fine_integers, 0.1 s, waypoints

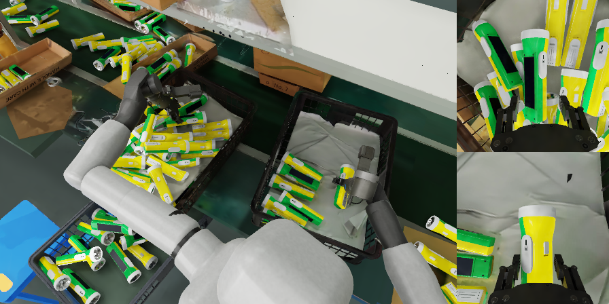R 569 20 77, 48 16 -86, 34 -94 1, 48. L 359 661 144, 42 7 -90, -54 -78 -31, 57. Camera -77 17 1030, 41 36 -84, 67 -74 1
56910,1957,7701,-29118,-5094,-7873,4837,35917,66072,14365,-27302,9231,-5720,5664

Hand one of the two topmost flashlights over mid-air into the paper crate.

56936,1986,5400,-28962,-5110,-7963,2228,37841,65962,12088,-27306,9256,-5721,5570
